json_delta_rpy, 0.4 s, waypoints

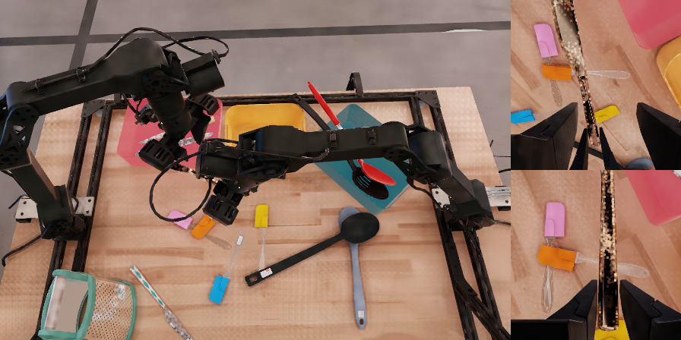R 45 76 146, 20 39 -90, 89 -45 0, 14. L 102 145 212, -8 -11 -99, 83 -56 -1, 41. Camera -291 3 902, 45 1 -90, -2 -100 -2

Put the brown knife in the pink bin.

{"right": {"position": {"x": 4.3, "y": 2.8, "z": 0.6}, "rotation": {"roll": 0.6, "pitch": -0.4, "yaw": -6.7}, "grip": 0.08}, "left": {"position": {"x": 0.0, "y": -0.1, "z": -0.1}, "grip": 0.52}}
